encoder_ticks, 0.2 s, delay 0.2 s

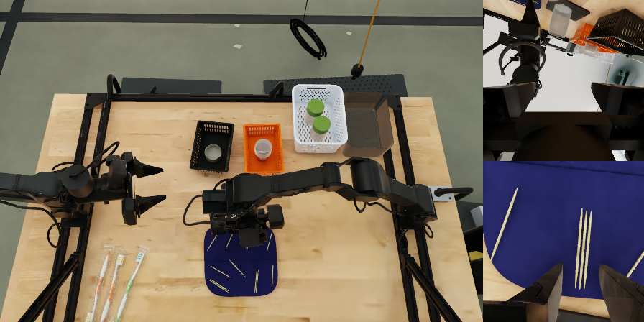R joints 2 136 110 -64 -12 -94, -54 -10 20, -20 -2 -98, -11 99 0, 27. L joints -1 18 1 6 -12 -19, 29 206 160, 18 -97 -17, 93 23 -28, 80. Camera -273 -2 1023, 39 1 -92, 1 -100 -1
2074,3595,3294,1317,1906,976,27,2035,2252,2064,2118,1913,1837,80

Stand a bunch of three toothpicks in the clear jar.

2074,3600,3285,1329,1906,980,26,2035,2252,2064,2118,1913,1837,80
